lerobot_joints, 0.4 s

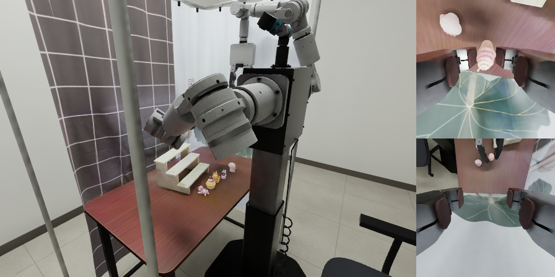R joints 69 106 -100 -65 21 -96 87, 373 -411 491, 0 4 -100, 100 -1 0, 101. L joints -146 -110 -34 72 -40 -86 1, 406 -234 118, 17 -45 -88, 95 31 2, 43. Camera -249 797 651, 55 -76 -34, -81 -59 0
{"right_j1.pos": 69.1, "right_j2.pos": 106.3, "right_j3.pos": -99.7, "right_j4.pos": -64.8, "right_j5.pos": 21.0, "right_j6.pos": -96.2, "right_j7.pos": 87.4, "right_grip.pos": 100, "left_j1.pos": -146.0, "left_j2.pos": -110.1, "left_j3.pos": -33.7, "left_j4.pos": 71.5, "left_j5.pos": -39.6, "left_j6.pos": -86.1, "left_j7.pos": 0.8, "left_grip.pos": 42}

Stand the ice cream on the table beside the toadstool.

{"right_j1.pos": 69.1, "right_j2.pos": 106.3, "right_j3.pos": -99.7, "right_j4.pos": -64.8, "right_j5.pos": 21.0, "right_j6.pos": -96.2, "right_j7.pos": 87.4, "right_grip.pos": 100, "left_j1.pos": -144.1, "left_j2.pos": -114.0, "left_j3.pos": -25.8, "left_j4.pos": 62.0, "left_j5.pos": -48.8, "left_j6.pos": -74.1, "left_j7.pos": 16.2, "left_grip.pos": 41}
